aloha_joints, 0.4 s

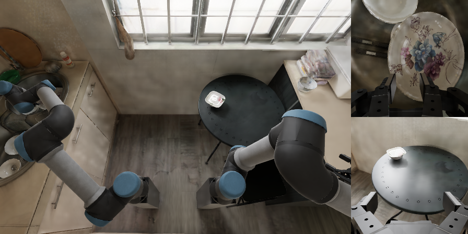R joints -297 -81 89 -42 -58 -160, 84 -670 1085, 79 39 -47, 44 -90 0, 85. L joints -133 -33 47 -125 -99 -40, 556 984 855, 35 13 -93, 93 -10 34, 32. Camera -132 14 1828, 50 1 -87, 1 -100 0
[-2.322, -0.567, 0.818, -2.176, -1.736, -0.704, 0.37, -5.183, -1.417, 1.553, -0.727, -1.012, -2.799, 1.00]

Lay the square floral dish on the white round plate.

[-2.432, -0.894, 1.316, -2.373, -1.811, -0.706, 0.37, -5.183, -1.417, 1.553, -0.727, -1.012, -2.799, 1.00]
